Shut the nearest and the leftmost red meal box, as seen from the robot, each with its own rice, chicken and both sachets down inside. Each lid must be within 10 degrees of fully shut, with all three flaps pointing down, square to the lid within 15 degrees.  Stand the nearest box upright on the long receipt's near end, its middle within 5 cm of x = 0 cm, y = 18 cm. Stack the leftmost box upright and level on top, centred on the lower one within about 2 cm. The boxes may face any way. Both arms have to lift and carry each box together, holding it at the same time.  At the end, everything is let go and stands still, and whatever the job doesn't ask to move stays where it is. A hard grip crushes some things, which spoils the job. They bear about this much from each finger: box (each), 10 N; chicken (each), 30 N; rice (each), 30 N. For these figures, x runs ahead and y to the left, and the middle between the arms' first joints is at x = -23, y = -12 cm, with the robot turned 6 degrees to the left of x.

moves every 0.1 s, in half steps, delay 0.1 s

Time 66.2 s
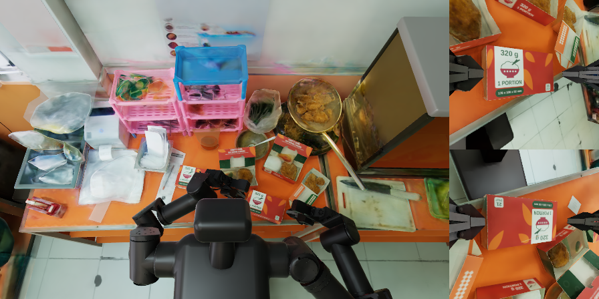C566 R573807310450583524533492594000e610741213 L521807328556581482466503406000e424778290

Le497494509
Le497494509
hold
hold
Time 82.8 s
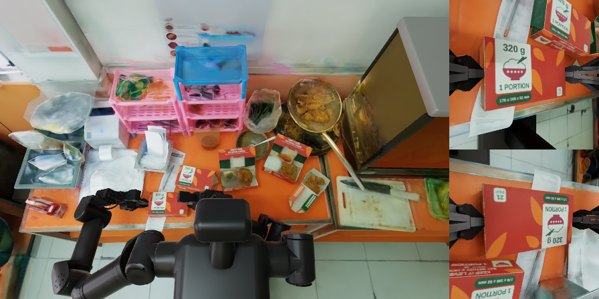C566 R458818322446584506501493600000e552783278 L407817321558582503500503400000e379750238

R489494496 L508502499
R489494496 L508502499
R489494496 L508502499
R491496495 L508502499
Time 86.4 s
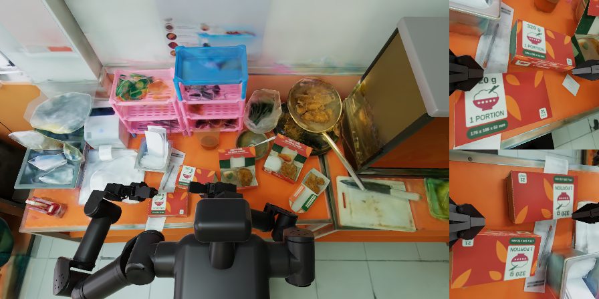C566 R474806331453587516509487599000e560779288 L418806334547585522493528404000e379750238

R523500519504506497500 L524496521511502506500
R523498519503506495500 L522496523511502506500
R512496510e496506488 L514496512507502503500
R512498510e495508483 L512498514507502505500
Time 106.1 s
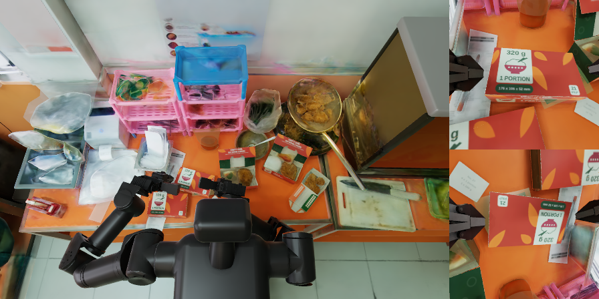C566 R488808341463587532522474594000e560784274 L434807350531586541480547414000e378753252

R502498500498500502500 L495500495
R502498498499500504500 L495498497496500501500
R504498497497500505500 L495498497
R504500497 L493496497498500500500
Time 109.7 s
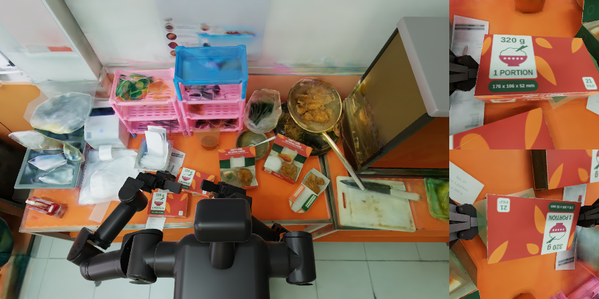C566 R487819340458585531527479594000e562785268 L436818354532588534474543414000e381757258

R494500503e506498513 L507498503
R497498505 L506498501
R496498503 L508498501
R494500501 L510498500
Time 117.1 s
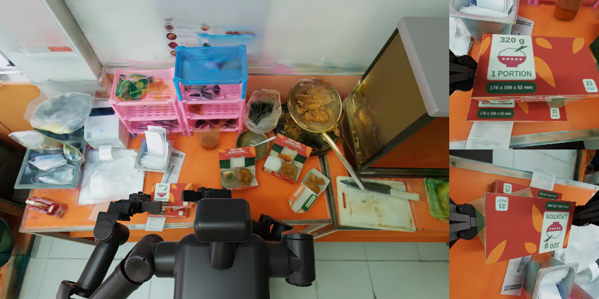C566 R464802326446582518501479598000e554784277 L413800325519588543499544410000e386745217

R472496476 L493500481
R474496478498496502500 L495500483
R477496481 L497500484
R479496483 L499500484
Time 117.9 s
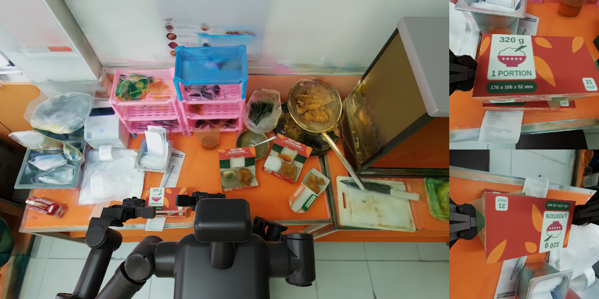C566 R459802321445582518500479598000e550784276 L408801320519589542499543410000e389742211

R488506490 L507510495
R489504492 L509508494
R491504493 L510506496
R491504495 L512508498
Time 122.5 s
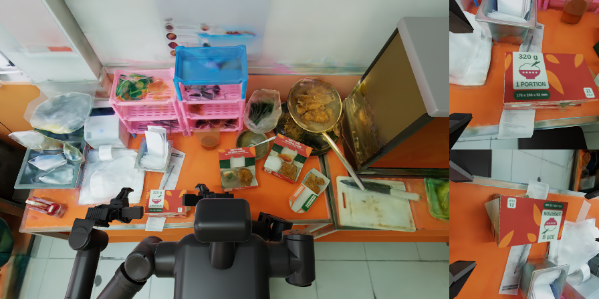C566 R466795320444581517500479598107e555783280 L399794318521588543499544410107e389740210

done
